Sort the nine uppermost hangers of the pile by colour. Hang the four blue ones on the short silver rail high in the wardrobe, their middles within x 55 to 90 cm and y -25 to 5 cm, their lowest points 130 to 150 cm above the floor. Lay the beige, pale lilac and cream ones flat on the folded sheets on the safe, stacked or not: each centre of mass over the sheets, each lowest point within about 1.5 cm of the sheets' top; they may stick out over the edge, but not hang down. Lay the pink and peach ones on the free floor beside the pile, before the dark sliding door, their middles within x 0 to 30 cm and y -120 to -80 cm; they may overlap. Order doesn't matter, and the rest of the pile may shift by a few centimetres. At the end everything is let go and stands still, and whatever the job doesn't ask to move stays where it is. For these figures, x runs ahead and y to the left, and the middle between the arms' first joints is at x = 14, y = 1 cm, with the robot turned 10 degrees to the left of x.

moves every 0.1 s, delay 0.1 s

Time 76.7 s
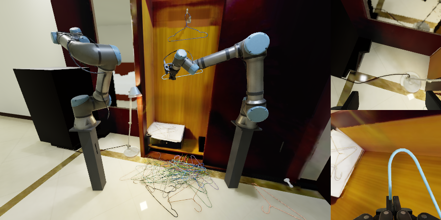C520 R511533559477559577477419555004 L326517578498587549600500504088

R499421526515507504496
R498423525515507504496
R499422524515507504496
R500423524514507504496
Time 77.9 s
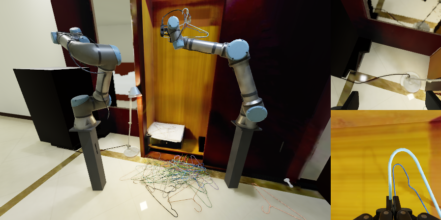C520 R513446584499509600503400509004 L326517578498587549600500504088

R510450512508506504496
R510462509506504504496
R505483504503502502496
R502493503
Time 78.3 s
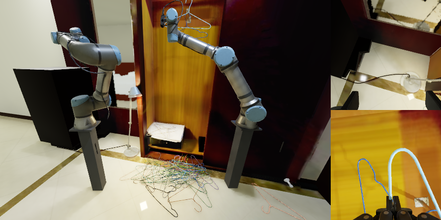C520 R517428588506500600509400499004 L326517578498587549600500504088

R499501501
hold
hold
R499502500
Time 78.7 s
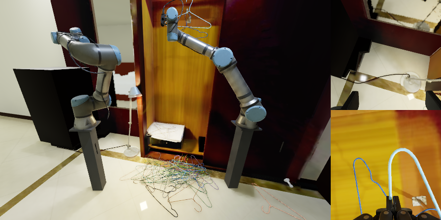C520 R517427589506499600509400499004 L326517578498587549600500504088

hold
hold
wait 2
R503500514
R507501528500501499497
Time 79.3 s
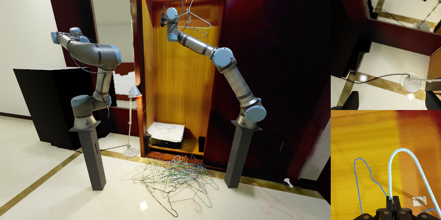C520 R517427589506499600509400499004 L326517578498587549600500504088

R510501541
R511500543
R511499542
R510499541
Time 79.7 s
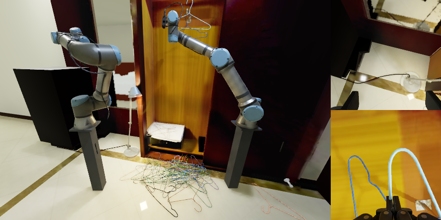C520 R520428603507499600508400499004 L326517578498587549600500504088

R509502539
R508505539
R503515534
R498523531
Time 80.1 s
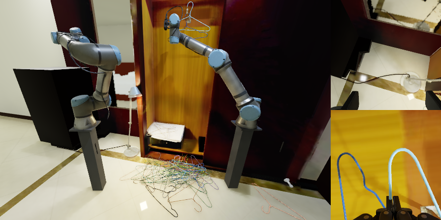C520 R524429617507499600508400499004 L326517578498587549600500504088

R493528521
R492527515
R493524507
R496521504
